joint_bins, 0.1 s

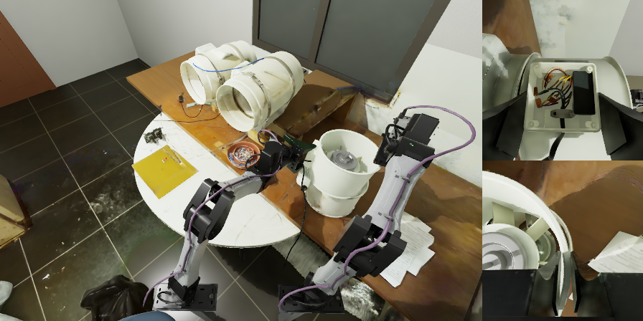R joints -36 95 107 -54 -10 -8, 361 -441 309, 69 -28 -67, -39 -92 -2, 11. L joints -38 121 87 30 14 -87, 444 -232 246, 62 -78 -8, 3 -8 100, 80. Camera -125 6 889, 64 2 -77, 2 -100 -2

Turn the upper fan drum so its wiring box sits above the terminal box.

128 128 128 128 128 128 0 128 128 128 128 128 128 118
